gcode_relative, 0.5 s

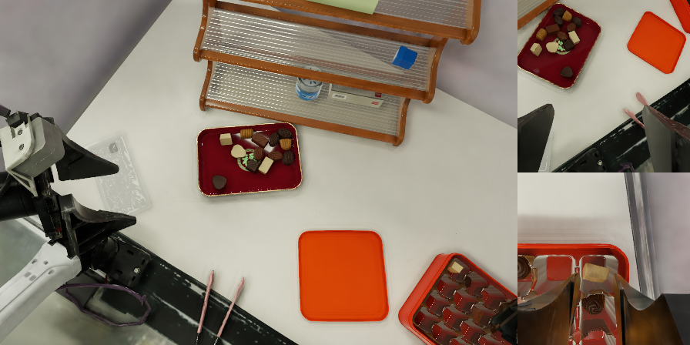R 327 -479 65, 67 -24 -71, -15 -97 18, 31. L 135 213 319, 70 -56 -44, -50 -83 24, 86. Camera 150 -2 761, 23 14 -96, 51 -86 0

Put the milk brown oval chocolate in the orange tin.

T1 G91 G1 X1.7 Y29.1 Z38.2 A0.5 B0.1 C1.6 S30.4
